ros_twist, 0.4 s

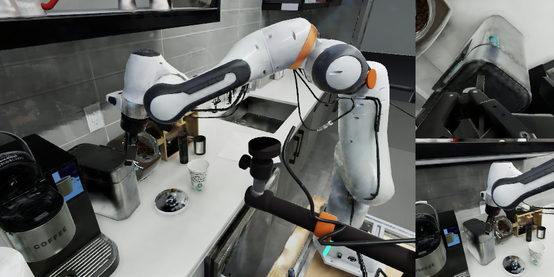R 606 364 408, 27 15 -95, -81 57 -14, 68. Camera -2 724 851, 53 -69 -50, -79 -61 0

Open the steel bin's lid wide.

twist: {linear: {x: 0.015, y: 0.005, z: -0.032}, angular: {x: 0.00, y: -0.01, z: 0.01}}
gripper: {position: 0.068}
